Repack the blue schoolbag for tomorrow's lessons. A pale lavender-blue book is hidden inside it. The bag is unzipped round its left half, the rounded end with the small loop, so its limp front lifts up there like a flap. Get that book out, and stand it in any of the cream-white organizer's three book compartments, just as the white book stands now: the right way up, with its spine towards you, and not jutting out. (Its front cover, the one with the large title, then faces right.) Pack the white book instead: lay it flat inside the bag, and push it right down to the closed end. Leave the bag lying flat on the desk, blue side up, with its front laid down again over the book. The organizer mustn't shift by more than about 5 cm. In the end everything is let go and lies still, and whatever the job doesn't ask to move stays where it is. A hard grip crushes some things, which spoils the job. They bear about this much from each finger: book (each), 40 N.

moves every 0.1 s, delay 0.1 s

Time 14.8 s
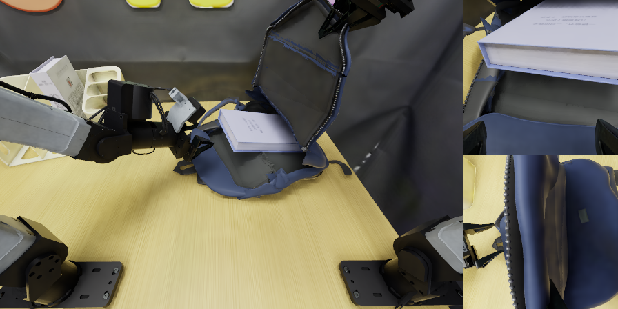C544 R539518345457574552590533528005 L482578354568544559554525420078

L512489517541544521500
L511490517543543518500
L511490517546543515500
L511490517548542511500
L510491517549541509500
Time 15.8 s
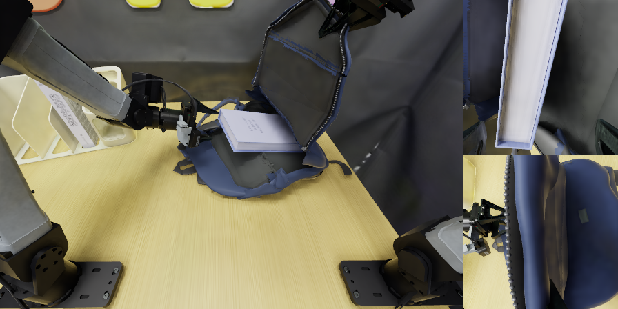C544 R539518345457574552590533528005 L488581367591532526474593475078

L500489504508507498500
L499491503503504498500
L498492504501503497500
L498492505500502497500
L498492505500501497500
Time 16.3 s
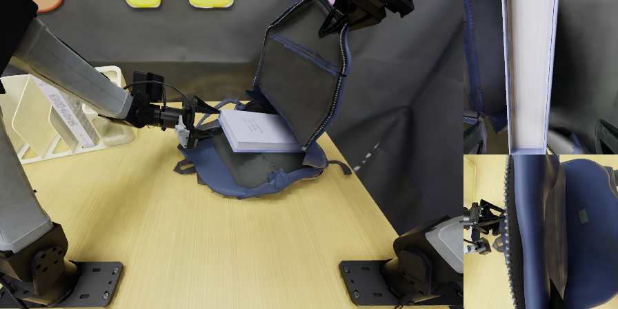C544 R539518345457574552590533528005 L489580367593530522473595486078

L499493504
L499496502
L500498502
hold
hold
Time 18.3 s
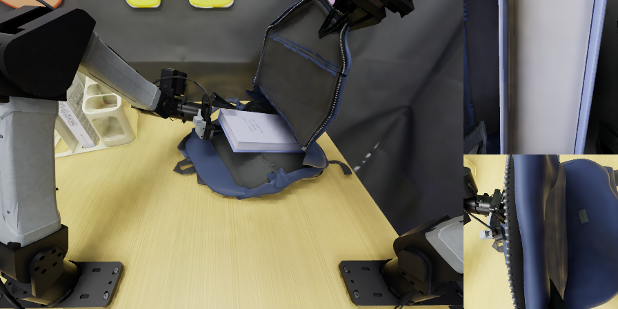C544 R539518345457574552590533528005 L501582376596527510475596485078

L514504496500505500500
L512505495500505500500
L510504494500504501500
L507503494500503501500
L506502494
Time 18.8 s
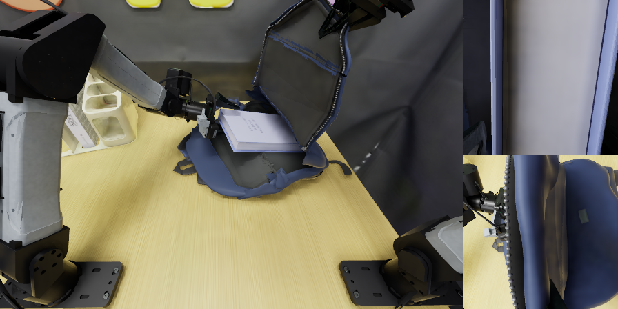C544 R539518345457574552590533528005 L504582377596527507474595485078

L506502494
L506502494
L505502495
L503501497
hold
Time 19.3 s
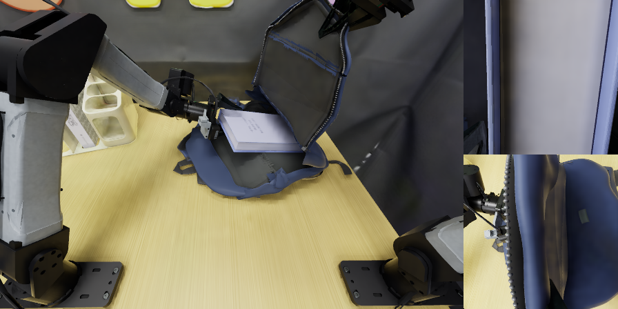C544 R539518345457574552590533528005 L505583376596527505474595486078

hold
hold
L500501499500500500494
L500501500500500500494
L500501500500500500488
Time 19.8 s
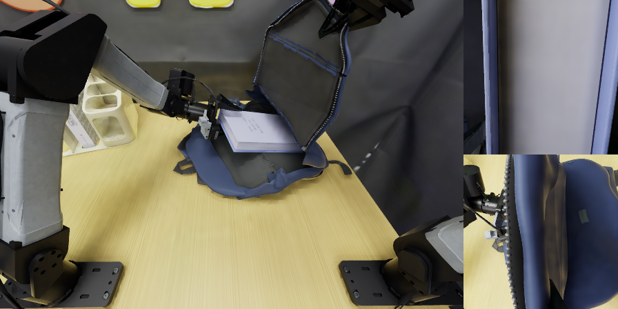C544 R539518345457574552590533528005 L505583375596527505474595486074

L500500500500500500488
L500500500500500500488
L500499500500500500488
L500500500500500500488
L500500500500500500488
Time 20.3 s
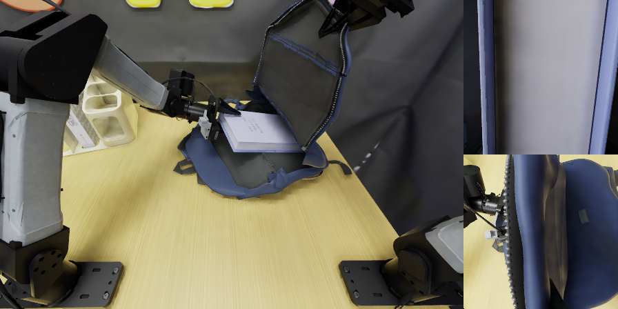C544 R539518345457574552590533528005 L505583375596527505473595486050

L500499500500500500488
L500500500500500500488
L500500500500500500488
L500500500500500500488
L500500500500500500494
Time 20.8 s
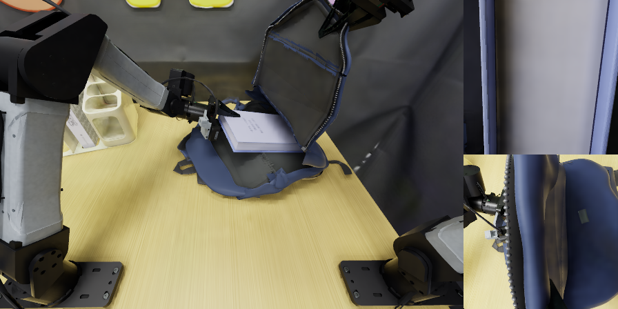C544 R539518345457574552590533528005 L505583375596527505473595486036

L500500500500500500494
L496497496500499500494
L491495493500497500504
L479488482500494500500
L468480473499490500500
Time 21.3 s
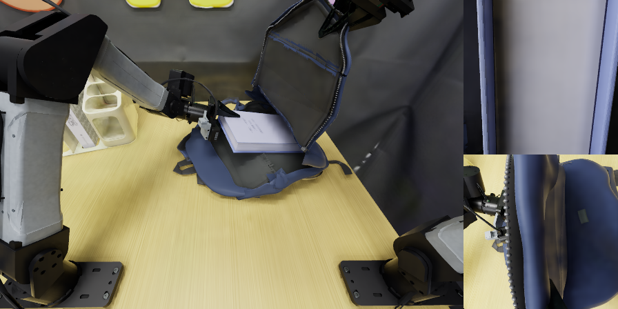C544 R539518345457574552590533528005 L505583374596527505474596487036

L460471467499487500500
L453465469499484499500
L450462470500482499500
R501502500 L450463470500482499500
R501503499 L452465472496479499500
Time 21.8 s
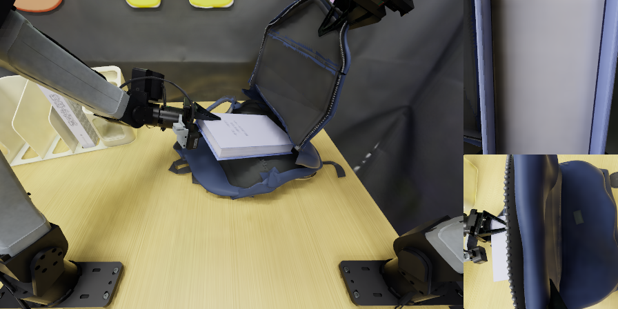C544 R538518345457573552590533528005 L490574359594528519475595482036

R501503500 L452469473492477499500
R501503500 L451472476486473498500
R501503500 L450474479482469498500
R501503500 L450476482479467497500
R501503500 L450476483479465497500
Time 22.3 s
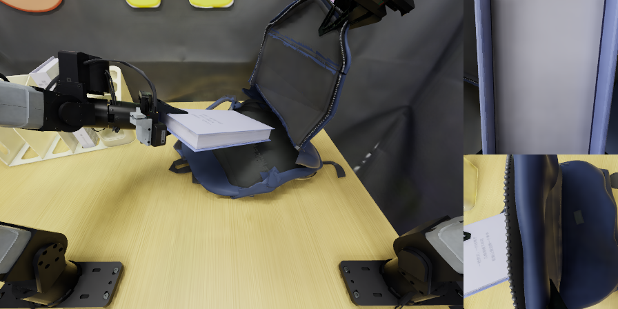C544 R538518345457573553590533528005 L471563346585534540483590460036

R501503500 L449479485479464496500
R501503500 L449478486480464496500
R501503500 L449474490483463495500
R501503500 L449469491486463494500
R500503499 L449471491487463493500
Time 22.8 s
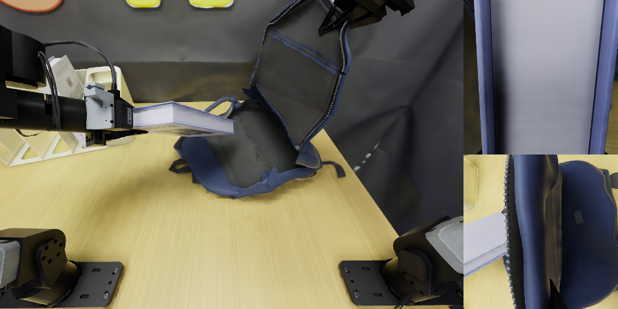C544 R538518345457573553590533528005 L452558337563551558509569429036

R500503499 L449473489486464493500
R501503500 L450476489487464493500
R501503500 L450478489488465493500
R500503499 L450481488488465493500
R500503499 L450483488488465493500
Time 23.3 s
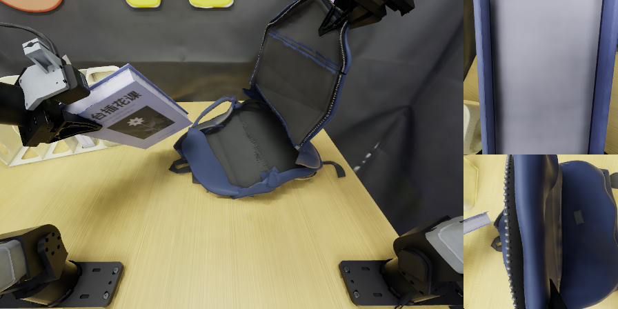C544 R538518345457573553590533528005 L432551330538564567550547427036

R500503499 L451485488489465493500
R500502500 L450490489489465493500
L450492488489465493500
L450493488489466493500
L450495488489465493500
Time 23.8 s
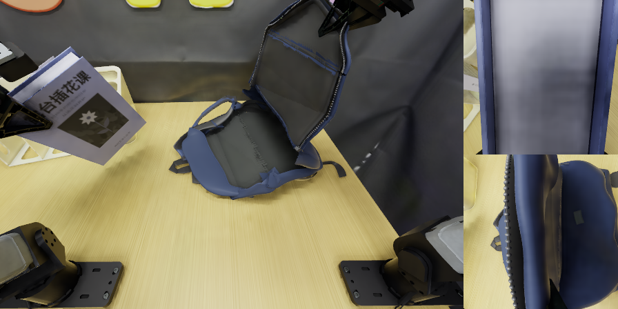C544 R538518345457573552590533528005 L412549324515575564584525451036

L449497487488465493500
L449500486488464493500
L449500486488463493500
L450501486489463493500
L451501485489462493500
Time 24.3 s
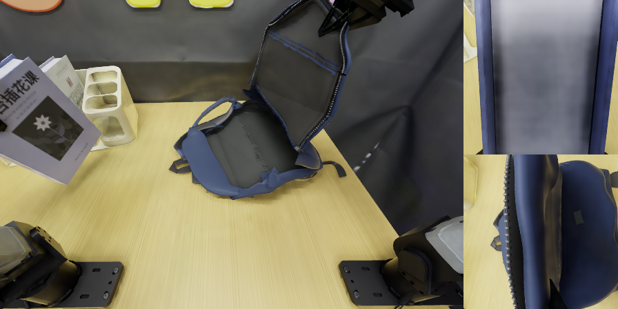C544 R538518345457573552590533528005 L391550321500586551599507489036

L458501486490466495500
L464500486491470496500
L473498488494477498500
L479497490496482499500
L487496492498488501500
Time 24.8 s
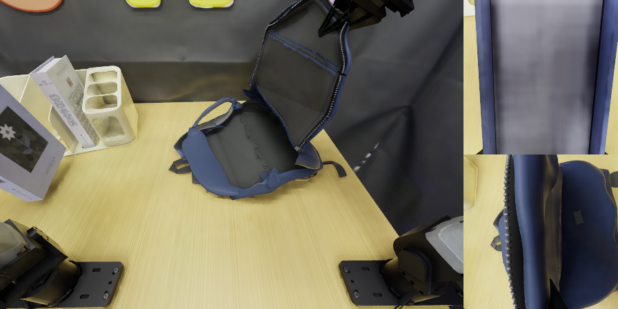C544 R539518345457573552590533528005 L378553317493592538597498523036

L491495494499492502500
L493494494500494503500
L494494495500496503500
L495495495500496503500
L495495495500496503500
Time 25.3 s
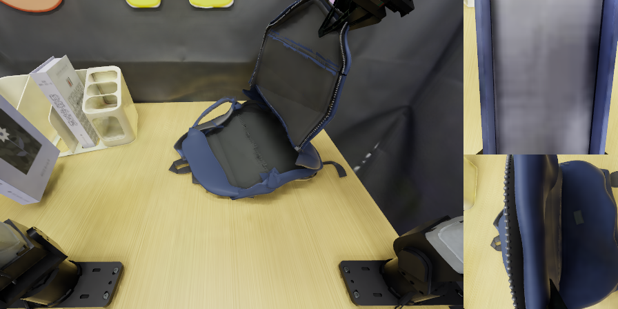C544 R539518345457573552590533528005 L376553317492593536596497529036

L496495496500497503500
L497495498501498503500
L499496499
L499497499
L500498500
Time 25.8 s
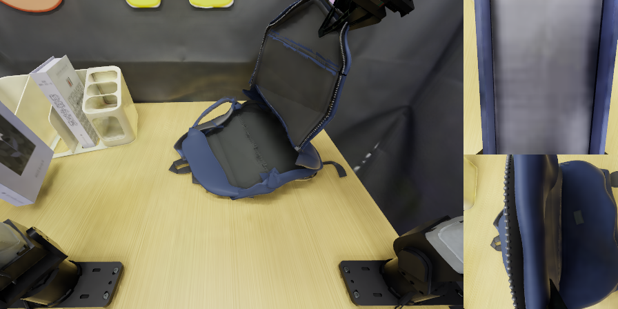C544 R539518345457573552590533528005 L375552315489593535595499532036

hold
hold
hold
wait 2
L495502514500499499500
L490503528
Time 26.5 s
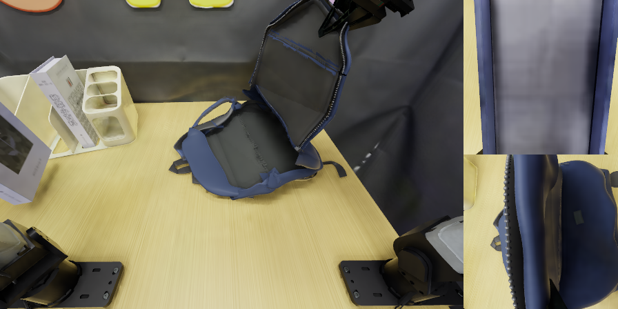C544 R539518345457573552590533528005 L374551316487592536595500533036

L486504538499497498500
L486505541498497497500
L485504541498496497500
L485503541498496498500
L485503541498497499500
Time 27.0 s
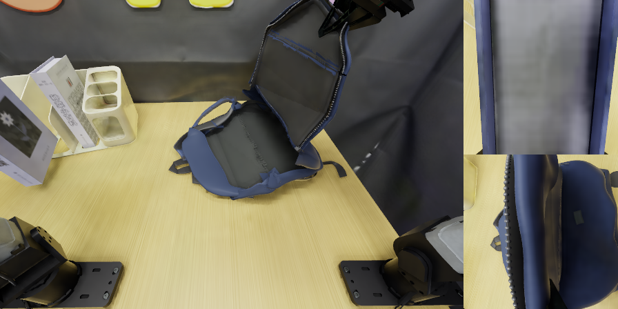C544 R539518345457573552590533528005 L369552331488592536594499533036

L485503542498498499500
L485503542
L485504542
L485504543
L485504543
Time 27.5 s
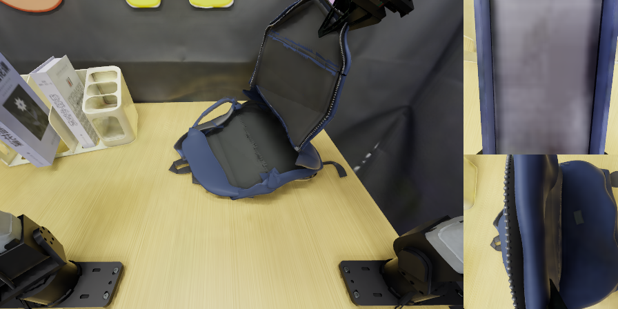C544 R538518345457574552590533528005 L363552348488593536594499534036

L486506542497499499500
L488508538496499499500
L490509535496499499500
L494509523497499499500
L495510519496499499500
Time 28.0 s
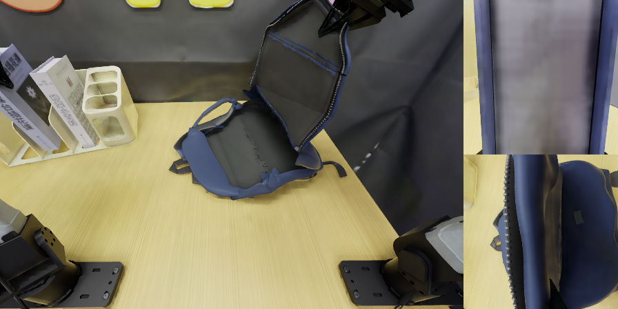C544 R538518345457574552590533528005 L357552364488593535594499535036

L496510516495499499500
L495512518495500499500
L497514516495500498500
L498512510496500499500
L500513507496500499500
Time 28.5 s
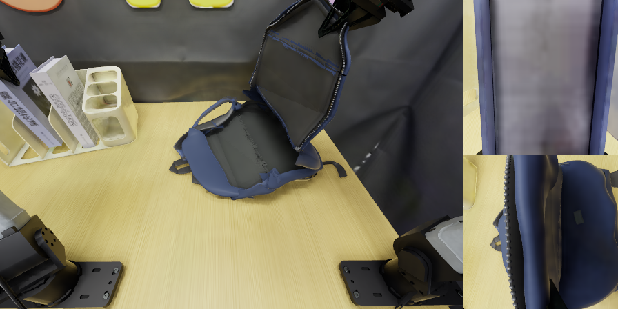C544 R538518345457574552590533528005 L355553370489594533593499536036

L501514506495500499500
L501515506495500499500
L501518506494501498500
L501518505494501498500
L500517506495501499500
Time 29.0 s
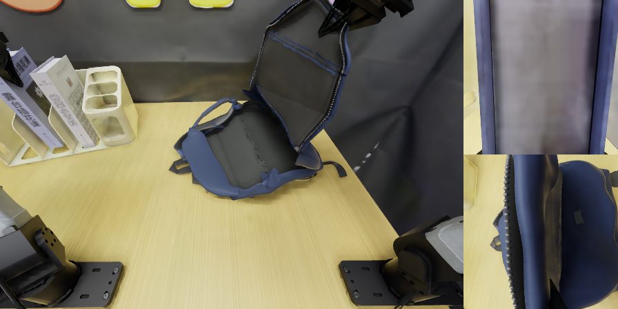C544 R538518345457574552590533528005 L354555372489595531593499536036

L501514504496501499500
L502511503496501499500
L502510503497501500500
L502510503497501500500
L502511502496501499500
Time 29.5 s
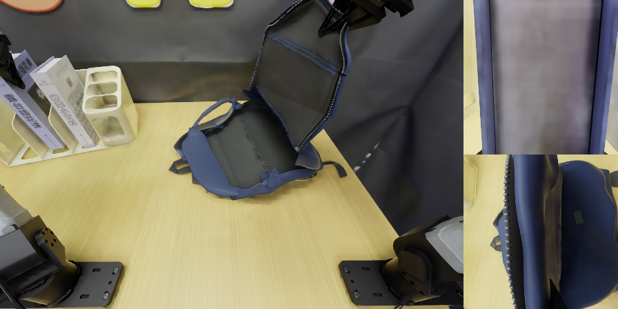C544 R538518345457574552590533528005 L354556372489595530593499536036

L502511502497500499500
L501509501
L500503500
hold
hold
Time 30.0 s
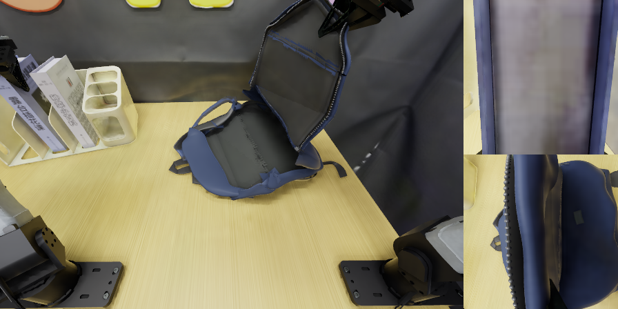C544 R539518345457574552590533528005 L355559373490596527594500535036

hold
L501502499
hold
hold
hold
hold
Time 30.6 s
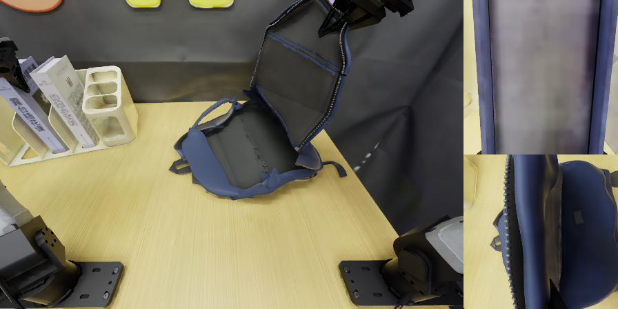C544 R539518345457574552590533528005 L354559373490596527593500536036

hold
L501498499
L501498499
L501498499
L501498499
L501498499
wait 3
L501498500500500500525
L501499500500501500525
L500498501501501500513
L500498501
L500498501
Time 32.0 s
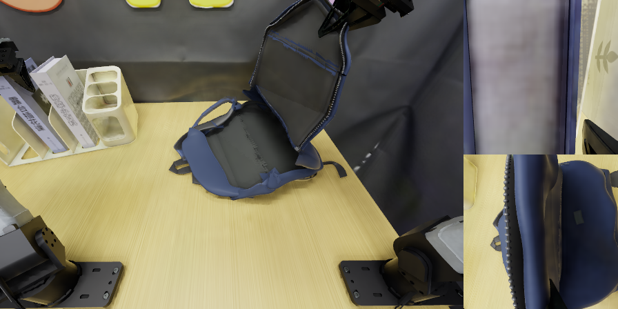C544 R539518345457574552590533528005 L355560373490596526593499536060

L499498501
L500495498502500501500
L501492496505500502500
L503483489510501504500
L505475483514501506500
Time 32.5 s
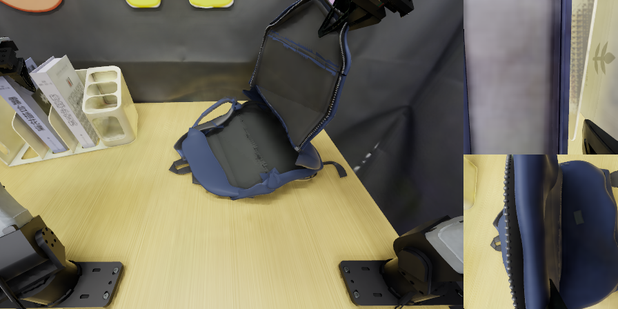C544 R539518345457574552590533528005 L355559373489595530594499535060

L508468476518502507500
L507466472520502507500
L508469472520502506500
L508472474519503506500
L515482484515503504500
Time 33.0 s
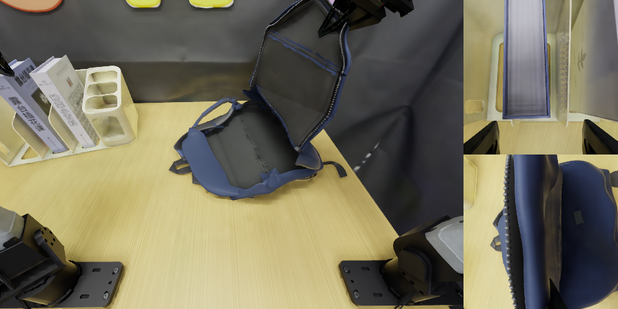C544 R539518345457574552590533528005 L358544364479580556594501535060

L520490492512503503500
L531501506508503501500
L540508514506501499500
L540511517504500499500
L531511513502497499500
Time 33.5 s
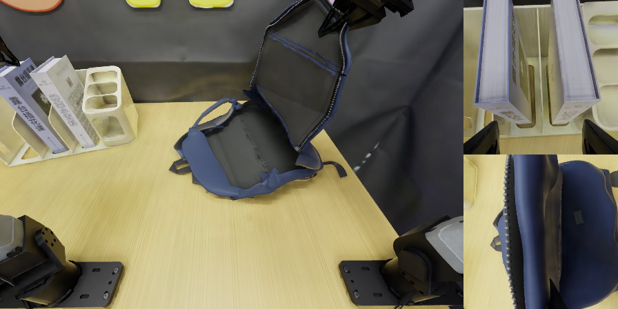C544 R539518345457574552590533528005 L371538364479567571596501529060

L516509507501495500500
L508508504500495500500
L501507501499495500500
L498505501499496500500
L496505500499496500500
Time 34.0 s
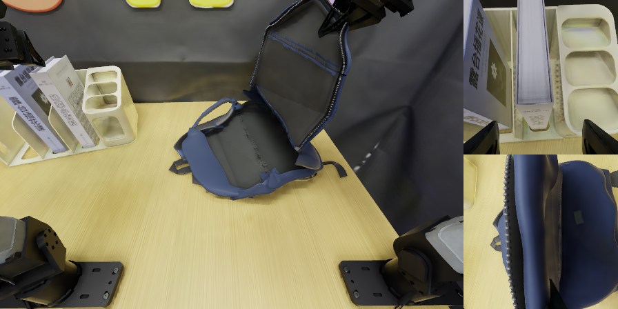C544 R539518345457574552590533528005 L379540367479565573596499529060

L496505500499497501500
L496505500
L497504500
L498504500
L498503501
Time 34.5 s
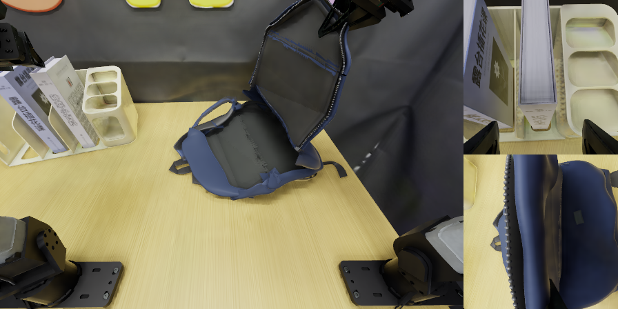C544 R539518345457574552590533528005 L379540367477566572595500531060

L499502501
L499502501
L500502501
hold
hold
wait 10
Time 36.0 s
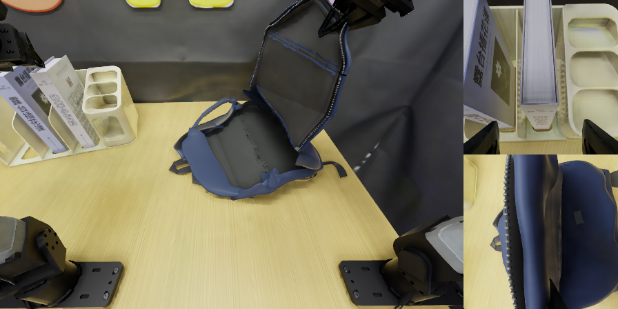C544 R539518345457574552590533528005 L378540367476566571595500532060

hold
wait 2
L496510511
L492519521
L492523520498499499500
L493524518498499498500
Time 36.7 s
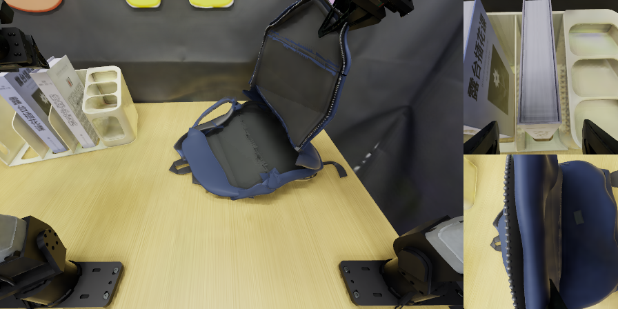C544 R539518345457574552590533528005 L377544372476565572595500531060

L493517518
L493515517
L495512510
L496509509
L496506509
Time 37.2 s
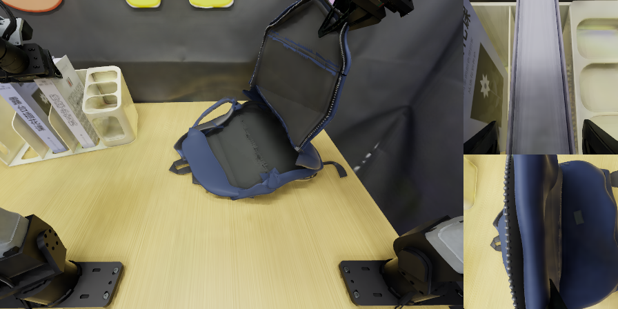C544 R539518345457574552590533528005 L374552379477566571595499532060

L496507509
L496506508
L496504507
L496503507
L496502507
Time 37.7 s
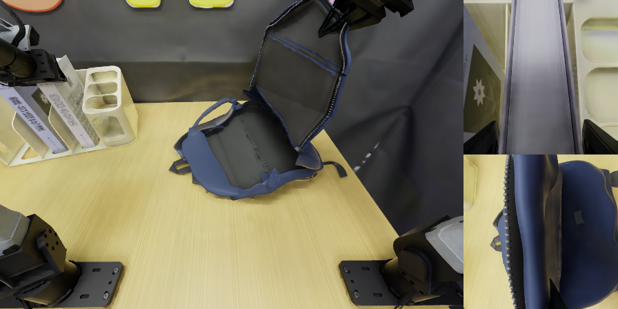C544 R539518345457574552590533528005 L373555382477566571595499532060

L496501508
L497499506
L497496505
L497493503
L497492503
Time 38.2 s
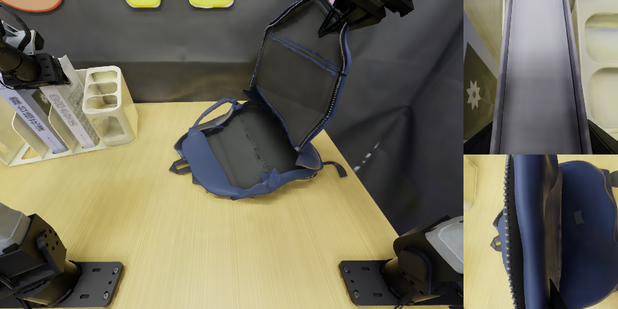C544 R539518345457574552590533528005 L373558384477567570595499532060

L497492503
L497492503
L498492503
L498492503
L498494502
L499496501
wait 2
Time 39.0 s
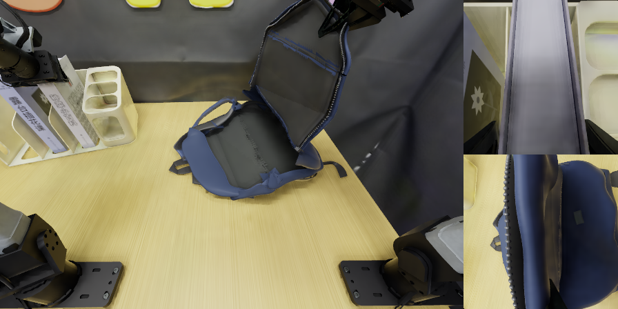C544 R539518345457574552590533528005 L372556385476566571595499532060

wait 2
L500500500499499500494
L500500500500499500494
L501501499499500500488
L501502499499500500488
L501502499499500500488
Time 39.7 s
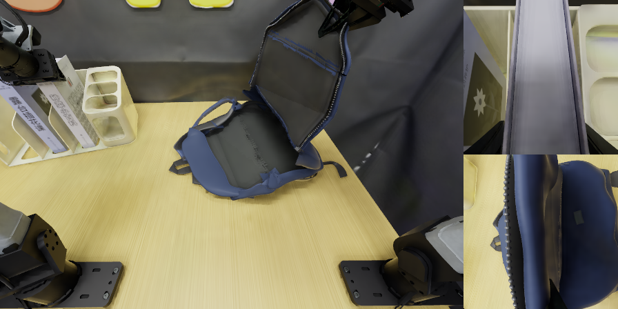C544 R539518345457574552590533528005 L372556385476566571594500533047

L501502499499500500488
L501502499500500500488
L500501499500500500488
L500502499500500500494
L500502499500500500494
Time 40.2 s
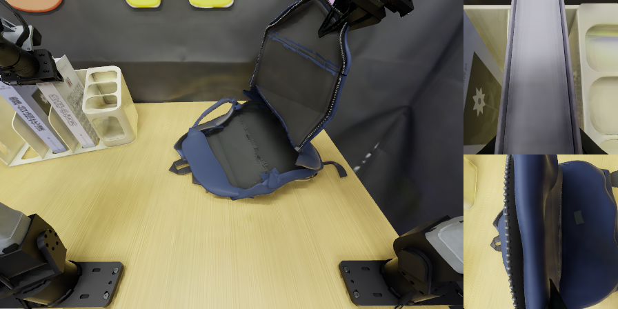C544 R539518345457574552590533528005 L372556385476566571595500533036

L500498499500500500494
L500494499500500500504
L500484500
L500473500
L499463502
L498456504503500502500
